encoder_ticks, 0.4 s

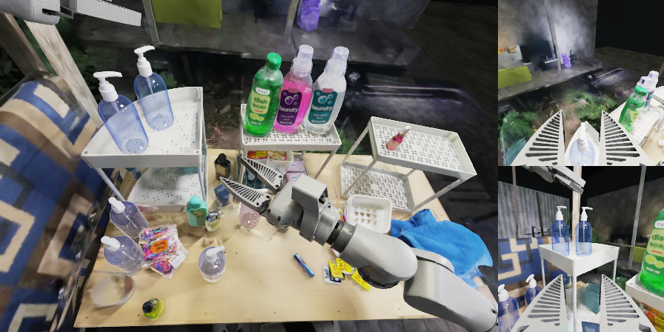R joints -59 -27 -49 -117 27 -20 -9, 532 190 316, 68 72 -14, 72 -69 1, 64. L joints -5 68 48 -63 -45 37 -64, 719 397 563, 69 -56 -46, -63 -77 0, 64. Camera 248 234 753, 56 -14 -82, -11 -99 10
1377,1738,1487,717,2359,1822,1941,64,1991,2826,2591,1330,1541,2474,1324,64

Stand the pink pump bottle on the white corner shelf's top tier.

1257,1728,1457,681,2285,1866,1809,66,1991,2826,2591,1330,1541,2474,1324,66
